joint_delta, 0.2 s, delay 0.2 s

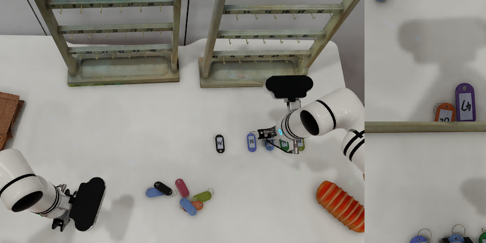R joints 49 92 -137 -49 67 55 25, 434 -266 17, 20 1 -98, 3 -100 0, 21. L joints -35 -90 146 83 -57 -65 52, 250 226 8, 0 0 -100, -96 27 0, 0. Camera 151 3 866, 36 -5 -93, -2 -100 4

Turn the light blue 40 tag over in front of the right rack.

R503505500508499499500515 L494510495530497481484500
